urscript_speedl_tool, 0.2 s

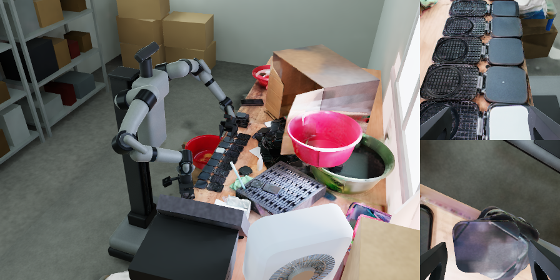R -117 1239 1342, -1 100 0, -16 0 99, 60. L 88 1188 1755, -30 45 -84, -94 0 33, 57. Camera 1272, 0 56 83, 100 0 0

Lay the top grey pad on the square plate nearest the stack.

speedl(in_tool([0.004, 0.005, 0.010, 0.00, -0.01, 0.01]), a=5) # right
rq_move(83) # right
speedl(in_tool([0.009, -0.006, -0.009, 0.00, 0.00, 0.00]), a=5) # left
rq_move(91) # left
